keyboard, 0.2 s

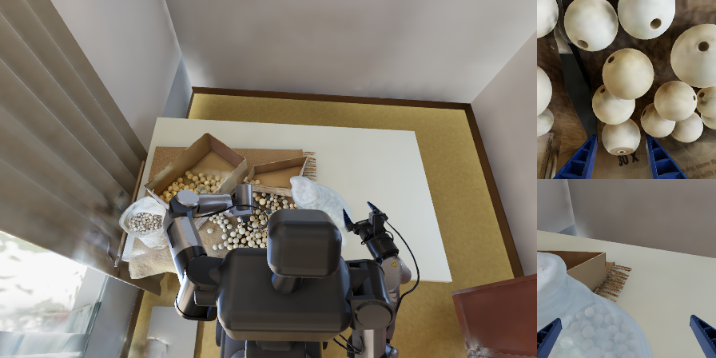R 356 1079 429, -27 28 92, 96 -2 29, 101. L -149 1286 572, -21 88 43, -92 -3 -38, 37. Camera 1315, 1 89 46, 100 -1 0

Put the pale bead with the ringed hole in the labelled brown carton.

L> a1 f3 w1 x1
